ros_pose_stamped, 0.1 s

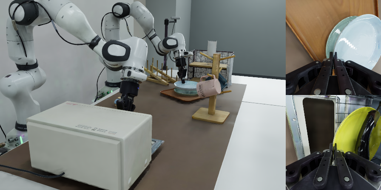R 533 -456 114, 0 -46 -89, -1 -89 46, 5. L 525 456 61, 25 -35 -90, 54 -72 43, 5. Camera 999 -1325 537, -38 87 -30, 92 40 0
right_pose: {position: {x: 0.5331, y: -0.4559, z: 0.1138}, orientation: {x: 0.972, y: -0.006, z: 0.000, w: 0.235}}
right_gripper: {position: 0.0046}
left_pose: {position: {x: 0.5250, y: 0.4556, z: 0.0610}, orientation: {x: 0.925, y: 0.309, z: 0.066, w: 0.211}}
left_gripper: {position: 0.0046}

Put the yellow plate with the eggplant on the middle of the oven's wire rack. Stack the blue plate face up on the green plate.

right_pose: {position: {x: 0.5336, y: -0.4552, z: 0.1117}, orientation: {x: 0.972, y: -0.009, z: 0.000, w: 0.236}}
right_gripper: {position: 0.0000}
left_pose: {position: {x: 0.5248, y: 0.4557, z: 0.0610}, orientation: {x: 0.925, y: 0.309, z: 0.066, w: 0.212}}
left_gripper: {position: 0.0000}
